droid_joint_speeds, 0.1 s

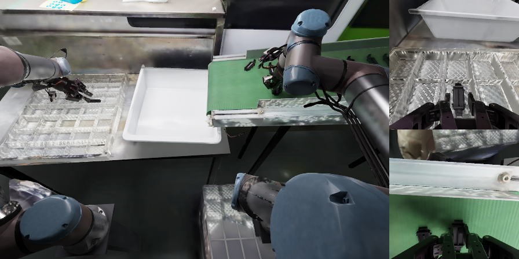R joints 72 -113 124 -121 -96 -15, 416 -371 261, 29 -20 -94, 8 98 -18, 21. L joints 107 -50 86 -111 -131 -67, 619 493 37, 0 -68 -73, -100 0 0, 36. Camera -112 -1 749, 58 -6 -81, -6 -100 3

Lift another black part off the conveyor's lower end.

[0.17, -0.01, -0.25, 0.28, -0.02, 0.10, 1.00, -0.04, -0.18, -0.01, 0.16, -0.01, -0.04, 0.60]
